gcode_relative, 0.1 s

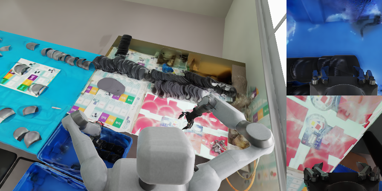R 430 -258 198, -12 49 -86, -97 -23 0, 89. L 301 427 -113, -33 11 -94, 33 94 0, 63. Camera -88 24 1332, 56 0 -83, 2 -100 1

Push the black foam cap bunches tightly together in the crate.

T1 G91 G1 X0.0 Y0.0 Z0.0 A0.0 B0.0 C0.0 S89.1
T2 G91 G1 X-0.1 Y0.5 Z17.8 A-0.5 B-0.6 C1.1 S64.6
